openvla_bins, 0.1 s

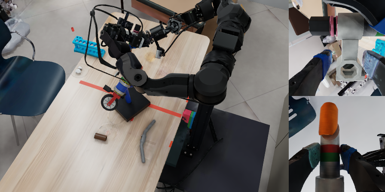R -57 -210 1292, -91 40 14, -1 32 -95, 24. L -73 -260 1258, 25 -22 94, -39 87 30, 39. Camera 1240, 0 -56 -83

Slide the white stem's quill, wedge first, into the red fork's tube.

128 128 128 128 128 128 0 129 128 130 128 128 128 110
